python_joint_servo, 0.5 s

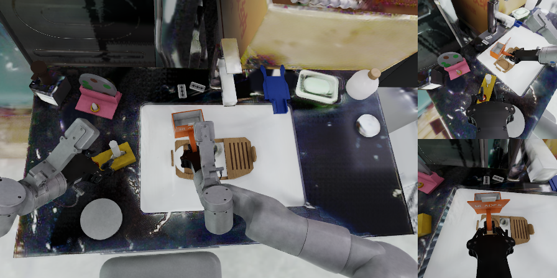R joints 35 43 -73 -115 82 16 -63, 447 -94 154, 75 10 -66, 15 -99 1, 14. L joints -71 75 90 -129 -85 32 15, 393 127 258, 53 -47 -70, -67 -74 -1, 33. Camera 161 -5 1012, 34 -14 -93, -7 -99 13
right.servo_j([0.618, 0.748, -1.273, -2.010, 1.430, 0.283, -1.105])
right.gripper.move(0.014)
left.servo_j([-1.243, 1.301, 1.578, -2.260, -1.482, 0.561, 0.268])
left.gripper.move(0.033)

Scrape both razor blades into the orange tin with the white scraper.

right.servo_j([0.591, 0.612, -1.253, -1.939, 1.413, 0.254, -1.221])
right.gripper.move(0.000)
